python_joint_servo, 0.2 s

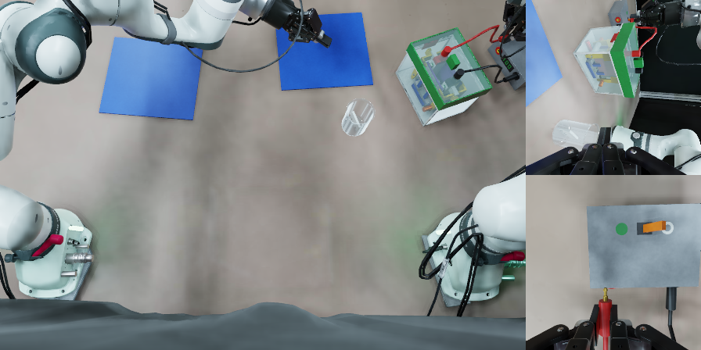R joints -1 18 -14 -124 6 141 47, 549 -673 113, 1 1 -100, -93 -38 -1, 14. L joints -20 53 -34 -80 -58 134 25, 468 -158 201, -33 -87 -36, -12 -34 93, 0. Camera -172 1 1146, 29 0 -96, 1 -100 1
right.servo_j([-0.018, 0.306, -0.241, -2.157, 0.105, 2.453, 0.822])
right.gripper.move(0.014)
left.servo_j([-0.349, 0.932, -0.602, -1.394, -1.020, 2.347, 0.435])
left.gripper.move(0.000)

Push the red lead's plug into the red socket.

right.servo_j([0.023, 0.294, -0.242, -2.252, 0.062, 2.556, 0.867])
right.gripper.move(0.000)
